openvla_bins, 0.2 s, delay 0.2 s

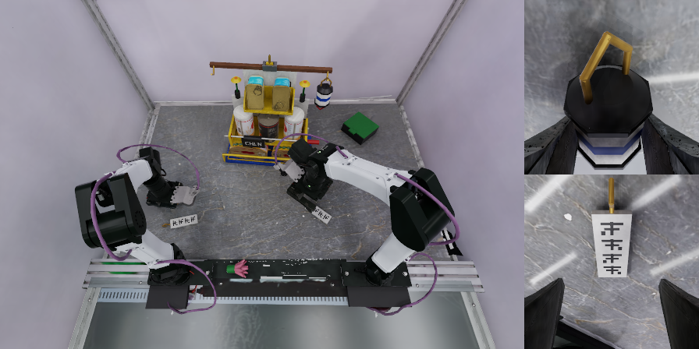R 179 88 839, -3 45 89, 61 -70 37, 69. L -367 94 917, 2 48 88, -14 87 -47, 42. Camera 857, -3 -49 -87

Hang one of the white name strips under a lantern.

128 128 128 128 128 128 214 129 123 121 134 128 127 0
